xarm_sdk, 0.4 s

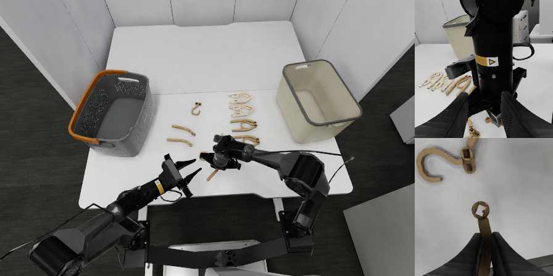R 234 -22 96, 8 6 -99, -33 -94 -9, 10. L 184 69 239, 51 -84 -18, -86 -47 -21, 31. Camera -117 46 993, 48 -3 -88, -6 -100 0
right.set_servo_cartesian([233.8, -22.4, 96.1, -174.9, -3.3, -19.8])
right.set_gripper_position(87)
left.set_servo_cartesian([183.5, 68.7, 239.2, -129.8, -73.8, -110.4])
left.set_gripper_position(268)

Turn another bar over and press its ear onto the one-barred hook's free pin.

right.set_servo_cartesian([248.3, -29.3, 63.9, -178.9, -19.0, -6.6])
right.set_gripper_position(0)
left.set_servo_cartesian([183.5, 68.6, 239.3, -129.8, -73.8, -110.4])
left.set_gripper_position(275)
